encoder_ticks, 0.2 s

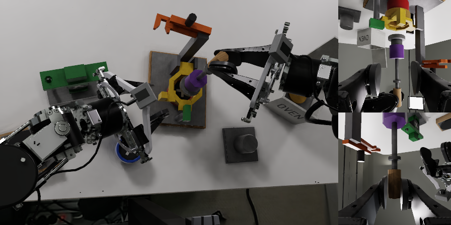R joints 35 33 -36 116 60 16 -56, 313 2 272, 39 80 -45, -90 44 1, 21. L joints -28 -66 59 116 -51 -18 11, 258 93 200, 41 -79 -46, 89 46 -1, 45. Camera 145 200 707, 17 -25 -95, -2 -97 25
2444,2423,1640,3370,2731,2234,1416,21,1731,1303,2716,3366,1471,1840,2175,45

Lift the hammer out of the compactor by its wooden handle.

2450,2426,1654,3370,2732,2236,1426,2,1731,1303,2716,3366,1471,1840,2175,45
